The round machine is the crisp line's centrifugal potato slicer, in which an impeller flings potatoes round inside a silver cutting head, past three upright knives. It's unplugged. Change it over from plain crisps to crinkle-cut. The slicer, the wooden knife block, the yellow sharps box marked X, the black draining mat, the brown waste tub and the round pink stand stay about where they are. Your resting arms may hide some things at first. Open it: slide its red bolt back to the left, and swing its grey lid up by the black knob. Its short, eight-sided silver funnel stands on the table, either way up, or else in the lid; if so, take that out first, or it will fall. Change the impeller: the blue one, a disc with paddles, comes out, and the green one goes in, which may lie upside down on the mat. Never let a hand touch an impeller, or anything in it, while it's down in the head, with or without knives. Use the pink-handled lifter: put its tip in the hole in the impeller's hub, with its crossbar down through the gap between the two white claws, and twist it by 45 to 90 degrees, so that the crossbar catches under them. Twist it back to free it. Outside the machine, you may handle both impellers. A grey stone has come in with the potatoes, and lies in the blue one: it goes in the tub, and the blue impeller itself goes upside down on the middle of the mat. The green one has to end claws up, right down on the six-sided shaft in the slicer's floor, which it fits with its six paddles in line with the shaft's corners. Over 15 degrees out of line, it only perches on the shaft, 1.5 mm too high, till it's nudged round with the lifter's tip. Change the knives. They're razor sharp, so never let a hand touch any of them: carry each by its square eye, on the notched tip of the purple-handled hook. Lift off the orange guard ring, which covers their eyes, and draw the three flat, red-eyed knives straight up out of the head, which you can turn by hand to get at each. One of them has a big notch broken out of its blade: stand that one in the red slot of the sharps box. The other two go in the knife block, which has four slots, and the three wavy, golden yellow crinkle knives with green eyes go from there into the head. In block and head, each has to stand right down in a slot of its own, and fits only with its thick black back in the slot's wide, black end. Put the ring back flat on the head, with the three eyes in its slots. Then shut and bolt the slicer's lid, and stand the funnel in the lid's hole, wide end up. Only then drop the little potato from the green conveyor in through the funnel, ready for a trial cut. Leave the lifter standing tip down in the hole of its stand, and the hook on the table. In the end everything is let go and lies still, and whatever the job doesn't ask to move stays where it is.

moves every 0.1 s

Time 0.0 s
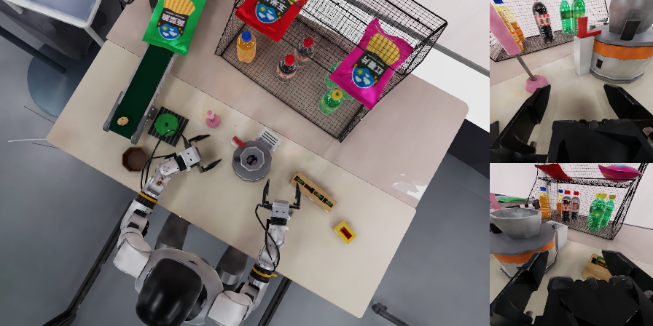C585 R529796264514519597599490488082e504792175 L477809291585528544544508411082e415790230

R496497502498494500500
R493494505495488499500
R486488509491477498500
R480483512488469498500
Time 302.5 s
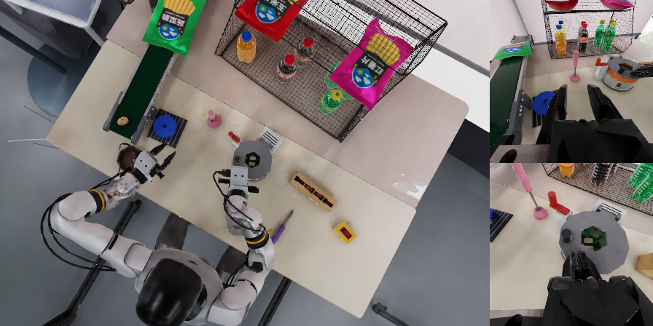C585 R496797274509569572600497491000e512781205 L446780288565530569573500431030e392734239

R499482484 L518505505499502501500
R498483486 L536509509499505503500
R500485496503501501500 L548514512499507506500
R502488503504502501500 L552525511496508510500
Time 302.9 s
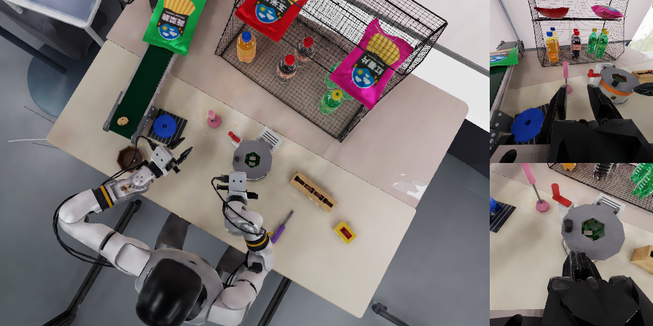C585 R495795269508572569600496493000e512782204 L462779291571527565568498427030e390752239

R502490504504502501500 L548535510494506512500
R502489504504501501500 L548534510494506510500
R502490504504501501500 L550529512496506508500
R501491504503501501500 L539522511497504507500
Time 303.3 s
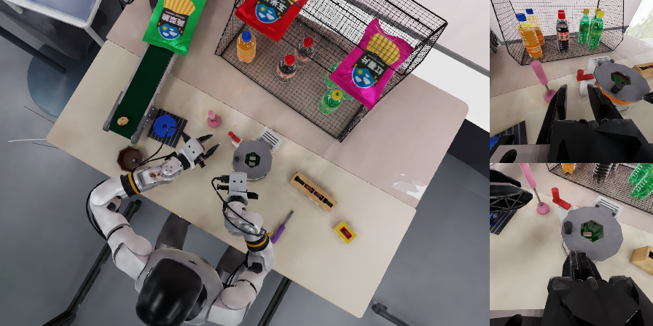C585 R495794269508570571600497492000e512782204 L480789295573537557562499421030e403765249

R500494503 L529515510498503506500
R500497502 L514508506499501503500
L508500502
L504496501
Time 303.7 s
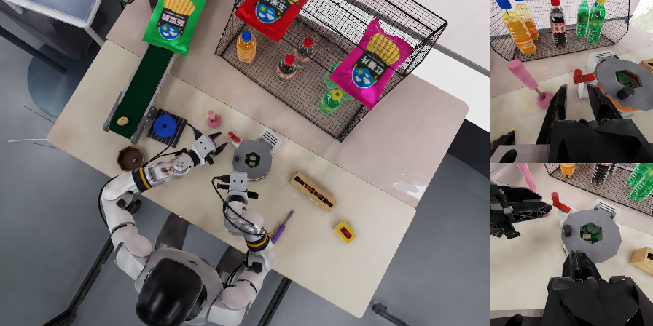C585 R495793270508570571600498492000e512782204 L485793297572541555561500421030e409768252

L505494500
L504494500
L504493500
L504493500
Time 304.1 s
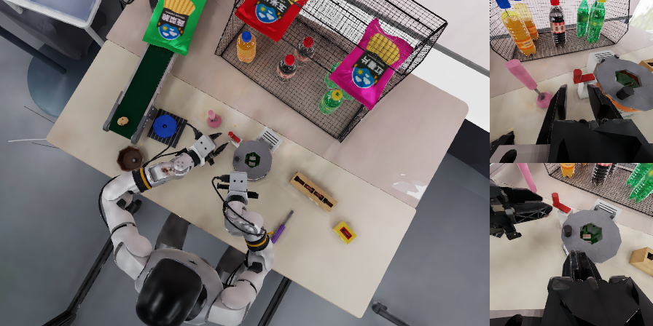C585 R495793270508569572600498492000e512782204 L485793297572541555561500421030e410768252

L503494500
L502495500
L501498500
hold
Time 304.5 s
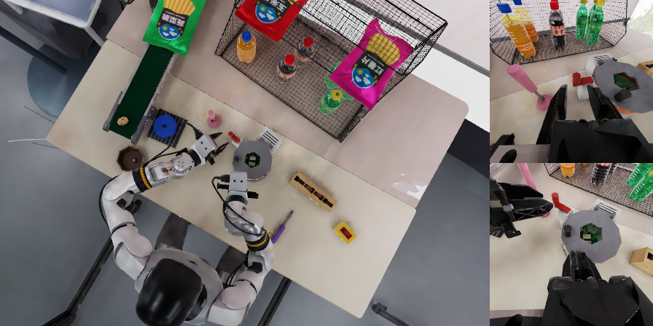C585 R495793270508569572600498492000e512782204 L486792297573540555560500420030e410768252

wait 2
L507502504
L513504508
L516508511
L513512512500500502500
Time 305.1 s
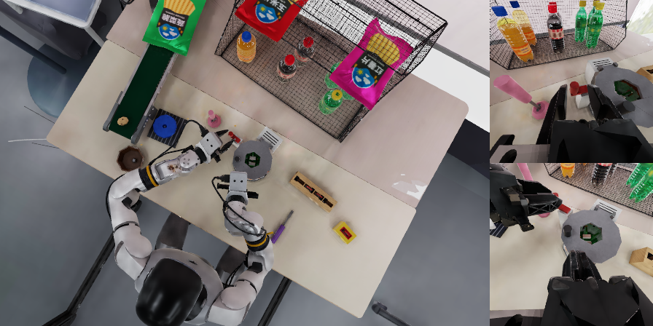C585 R495793270508569572600498492000e512782204 L491792299574539555560500420030e415769253

L508509508
L501507505
L499504501
L505502496
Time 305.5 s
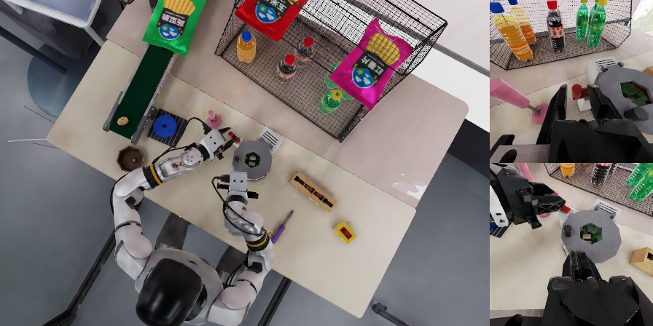C585 R495793270508569572600498492000e512782204 L492794301573540555560500420030e417769254

L508502493
L507502494
L506501494
L508501492
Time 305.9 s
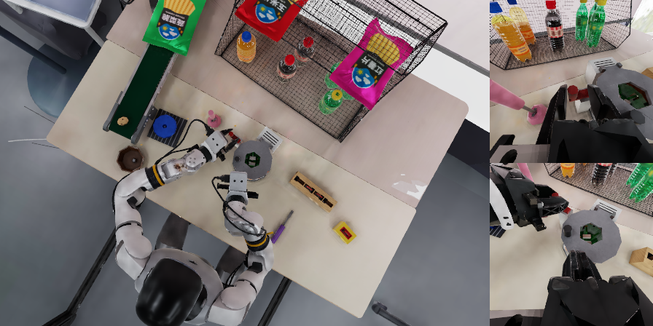C585 R495793270508569572600498492000e512782204 L494794300572540556561501421030e418770254

L510501490
L509501491
L509501491
L509501491
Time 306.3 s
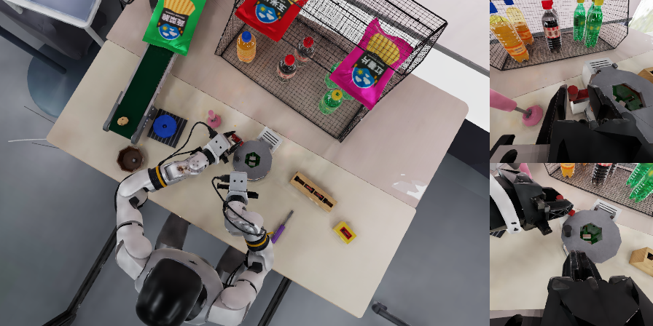C585 R495793270508569572600498492000e512782204 L496794298572540557561501421030e420770254

L508501492
L505501494
L503501495
L503501496
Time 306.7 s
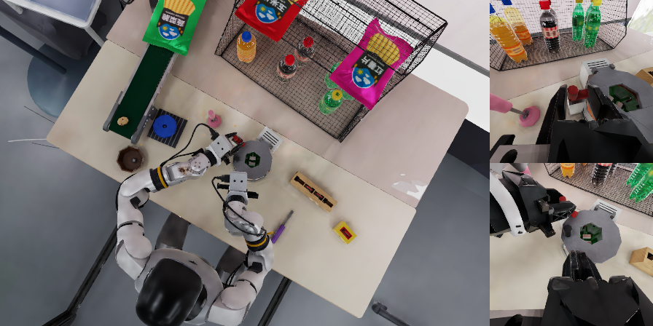C585 R495793270508569572600498492000e512782204 L497794297572540557561501421030e421771254

L503501496
L503502496
L502501497
L502501497
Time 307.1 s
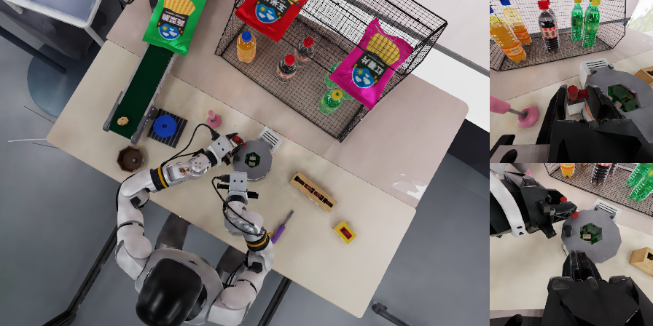C585 R495793270508569572600498492000e512782204 L498794296573540556561501421031e420771254

L501501498
L501501498
L501501498
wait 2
R501500492501494500514 L493498497
R501500485503488501508 L486495495
R502499471506477501514 L478491491
R501498461508468502509 L474488490
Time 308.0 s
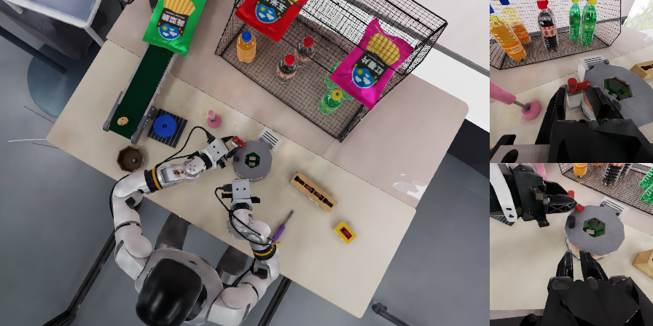C585 R495794263492567574599501510013e518781195 L493793293574540554558501419031e416770253

R502496456510463502519e543478431 L483489493
R500492456511462502514e537466427 L491492500
R497493457512464503522 L495496505
R491498455511464504516 L494499507500497501500
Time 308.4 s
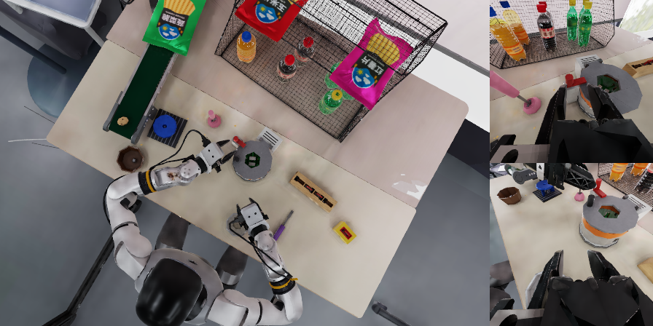C585 R497796245459561568587503550040e529771171 L491791290575540552557500418031e412769252

R496505454511472502534 L494499508501497501500
R498512451510478500526 L493499508501497501500
R498512460508485499526 L495498507501497500500
R500509470507489498513 L497499505
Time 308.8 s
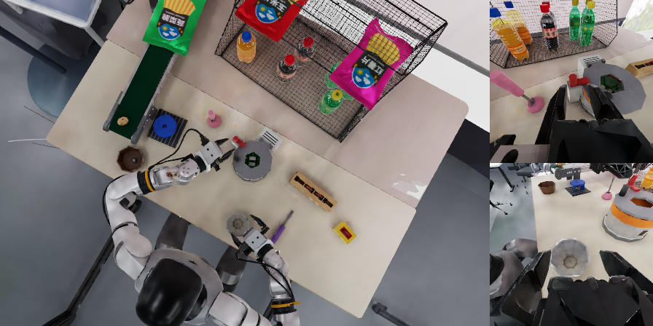C585 R495800229441553561572501569077e526765154 L490790292574540554559501419031e412768253

R502505485504494498507 L498500503
R503503493502498498500
R502501498
R502501498
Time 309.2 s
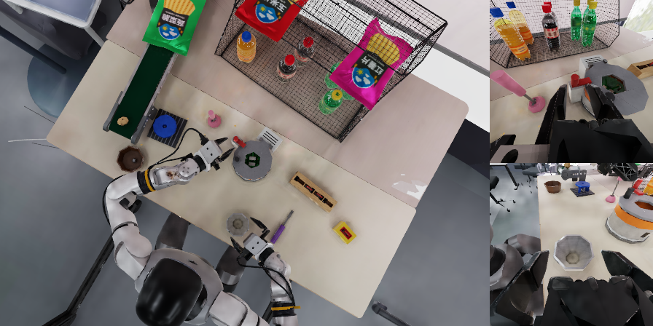C585 R495801227440552560570498572080e525765152 L490790292573540555559501420031e412768253

R502501497
R501501497
R501501498
hold
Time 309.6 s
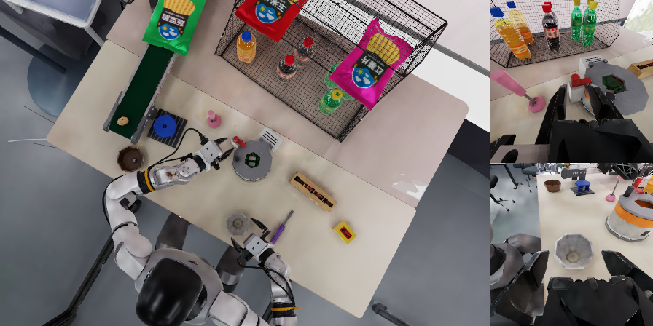C585 R496801226440553560570498571080e525765152 L490790292573540555560501420031e412768253

hold
R496505503
R492508507
R490511508
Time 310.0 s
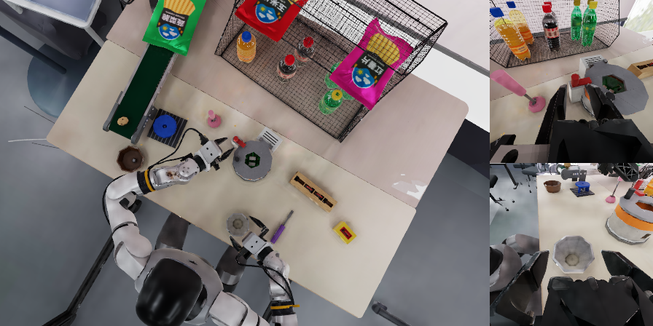C585 R494802228440552561570497572080e525766153 L490790292573540555560501420031e412768253

R492512505
R494511503
R494509503
R495508504
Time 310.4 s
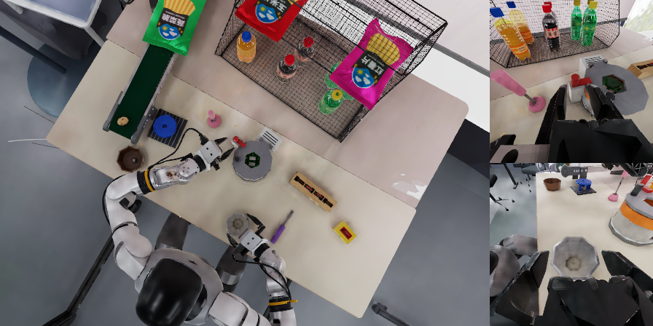C585 R492804230440552560570497572080e524769155 L490790292573540555560501420031e412768253

R494507505
R494507504
R496506502
R498504500
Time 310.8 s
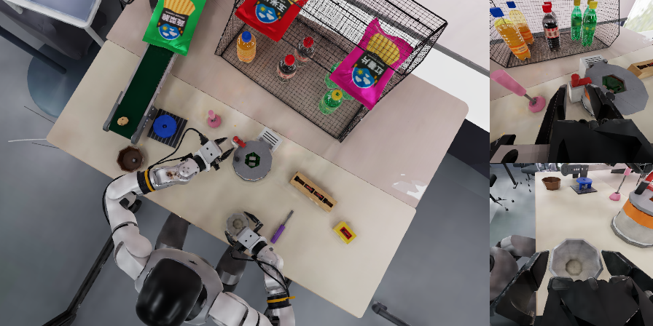C585 R490806231440553560570497572080e524771157 L490790292573540555560501420031e412768253

R499503500
R499502500
R499502500499499501460
R499501500499499501460
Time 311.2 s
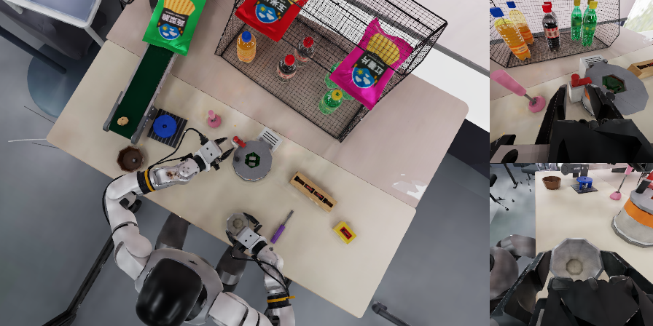C585 R490806231440553560569498572072e524771157 L490790292573540555560501420031e412768253

R499501500500500500460
R500501500500500500460
R500501500500500500460
hold
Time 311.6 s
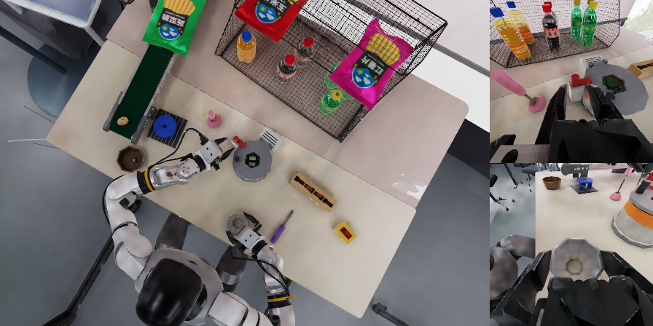C585 R490806231440552560569497572072e524771157 L490790292573540555560501420031e412768253

hold
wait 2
R499495499
R500490499
R502478510
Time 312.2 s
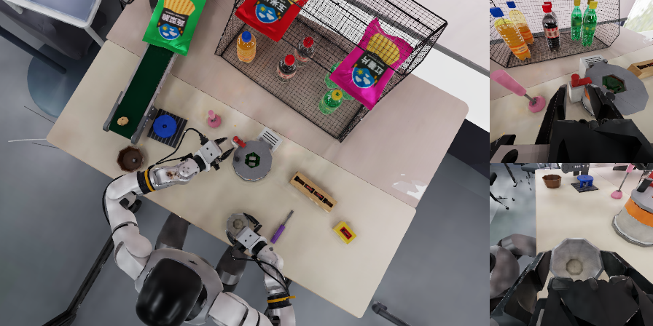C585 R491805231440554559569498572072e525771158 L490790292573540555560501420031e412768253

R504466524
R506459541502499501490
R509460548501498501490
R511463551
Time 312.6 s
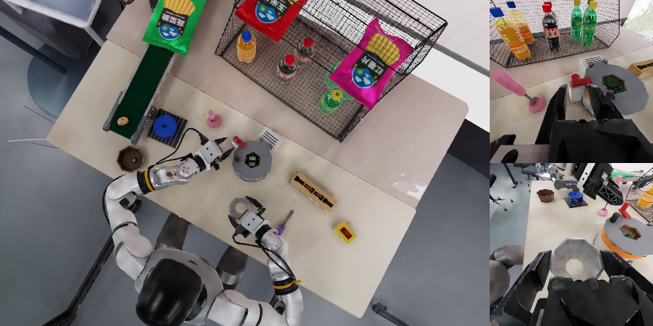C585 R493792246440553560568495573072e530770172 L490790292573540555560501420031e412768253

R511467551498499502490
R512471552497499502490
R514472554
R517483557499499501490
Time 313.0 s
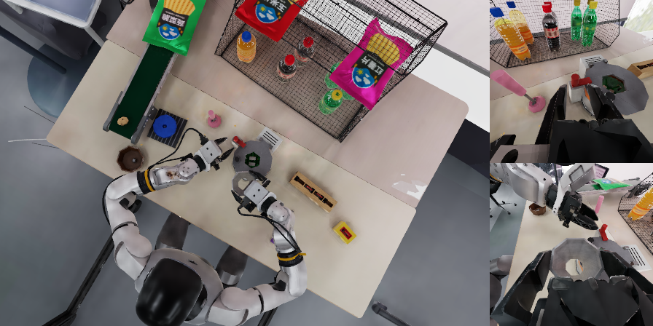C585 R496782265436553556565498576072e531767193 L490790292573540555560501420031e412768253

R520496559500498500490
R521502550
R519503539502499499490
R512499521
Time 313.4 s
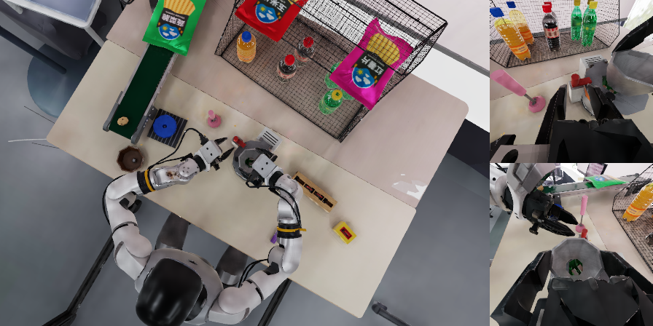C585 R501785280435554554564501577072e527763207 L490790292573540555560501420031e412768253

R507494511503500499490
R503489505504500499490
R501487505505499499490
R500487505505499499490
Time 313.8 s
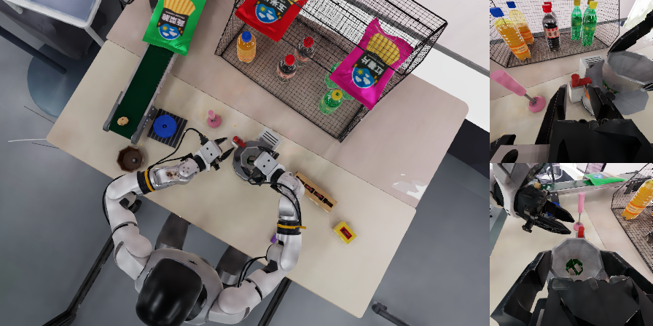C585 R502785281436554554564500577072e526763209 L490790292573540555560501420031e412768253

R500486504505499499490
R500489503503499500490
R499491503
R500494502
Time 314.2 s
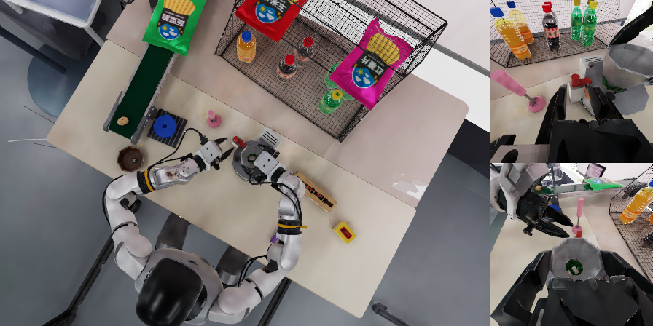C585 R502783282436554555563498577072e526762209 L490790292573540555560501420031e412768253

R500498501
hold
hold
hold
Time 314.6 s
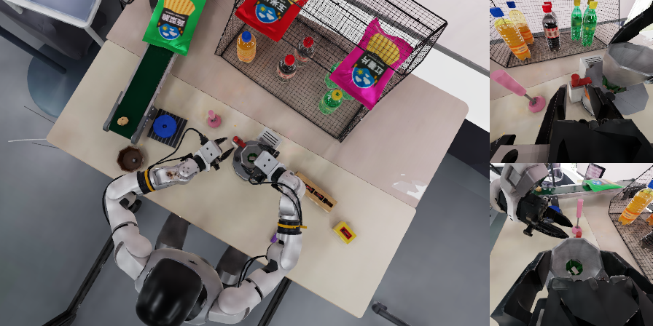C585 R502783282435553555563498577072e526762210 L490790292573540555560501420031e412768253

hold
R499501500
R499503500
R499504500500499500490
R499506499500498500490
R500508498
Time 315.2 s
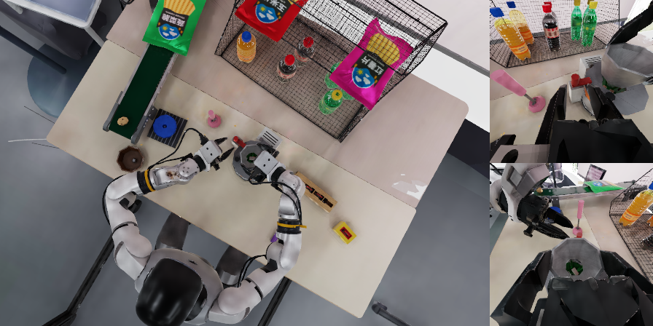C585 R501783282434552554562497578072e525762210 L490790292573540555560501420031e412768253

R500509498
R500509498
R500507498
R501509499
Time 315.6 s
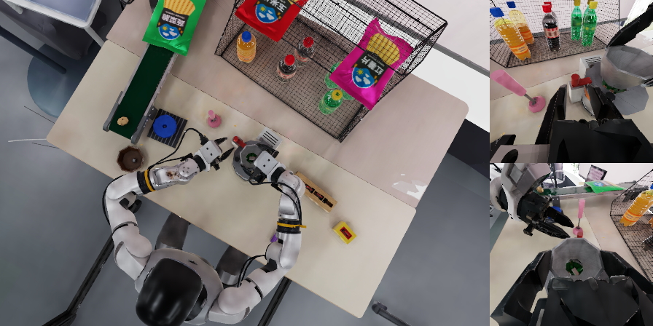C585 R501784282434552554562497578072e525762210 L490790292573540555560501420031e412768253

R501512499
R501511499
R501512498
R500512498
